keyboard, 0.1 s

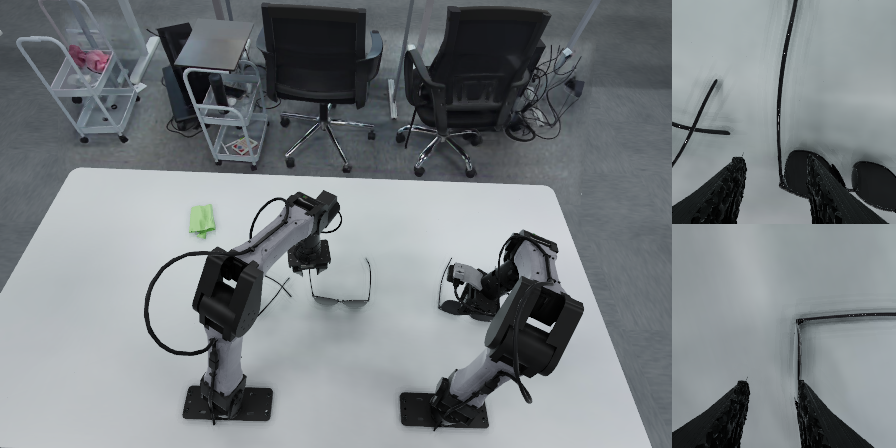R 343 865 318, -40 91 -12, 34 27 90, 34. L -50 852 404, -1 100 -10, 99 3 15, 40. Camera 936, 2 84 54, 100 -2 0

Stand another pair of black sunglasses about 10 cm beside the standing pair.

R> x1
